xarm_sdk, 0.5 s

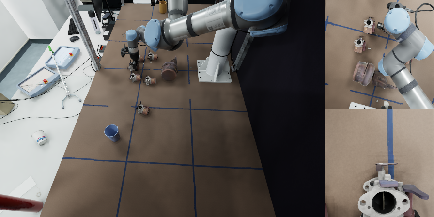R 648 -3 23, 0 0 -100, -1 -100 0, 66. L 477 -13 531, -11 0 -99, 24 -97 -3, 7. Camera 364 1093 1017, 3 -56 -83, -100 -4 -1
right.set_servo_cartesian([648.2, -2.5, 23.5, -179.8, 0.0, -0.5])
right.set_gripper_position(631)
left.set_servo_cartesian([477.3, -13.4, 530.6, -178.5, 5.8, 13.8])
left.set_gripper_position(63)

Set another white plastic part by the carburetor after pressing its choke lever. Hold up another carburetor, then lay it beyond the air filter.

right.set_servo_cartesian([642.4, -5.8, 45.8, -179.8, 0.0, -0.5])
right.set_gripper_position(755)
left.set_servo_cartesian([477.4, -13.4, 530.6, -178.4, 5.8, 13.9])
left.set_gripper_position(0)
